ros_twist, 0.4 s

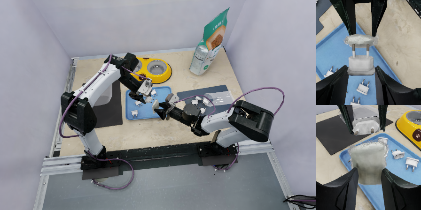R 214 -10 144, 59 80 -2, 81 -59 1, 34. L 243 37 190, -35 -64 -68, -79 59 -16, 38. Camera -190 12 889, 49 -3 -87, -10 -99 -2

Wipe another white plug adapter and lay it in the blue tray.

right_twist: {linear: {x: 0.000, y: 0.000, z: 0.000}, angular: {x: 0.00, y: 0.00, z: 0.00}}
right_gripper: {position: 0.000}
left_twist: {linear: {x: 0.001, y: 0.001, z: -0.001}, angular: {x: 0.01, y: 0.00, z: 0.00}}
left_gripper: {position: 0.000}
